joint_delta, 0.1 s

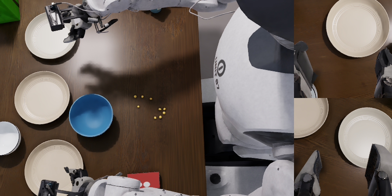R joints -66 -65 80 -102 -68 -6 63, 553 -245 191, 74 18 -65, 32 -94 12, 64. L joints 73 -77 -84 -110 73 3 -70, 514 238 197, 71 -10 -70, -13 -99 1, 85. Camera 283 223 1096, 0 -26 -97, -100 0 0

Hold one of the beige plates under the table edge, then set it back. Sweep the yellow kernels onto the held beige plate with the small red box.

R512540479518502430502466 L520499509474511523446499
